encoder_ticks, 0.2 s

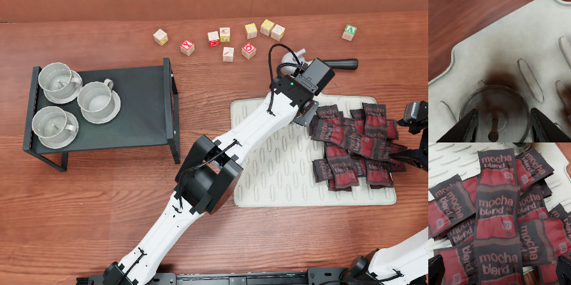R joints -39 110 84 -78 -38 -110, 300 -369 138, 26 58 -77, 91 -41 -1, 83. L joints -45 153 139 -54 -7 -14, 435 -161 37, 34 -18 -92, -49 -87 -1, 38. Camera 25 36 895, 35 2 -94, -3 -100 -3
1606,3296,3004,1160,1619,793,83,1536,3794,3629,1436,1971,1889,38

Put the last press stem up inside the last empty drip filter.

1606,3296,3004,1160,1619,793,82,1541,3792,3620,1442,1971,1887,38
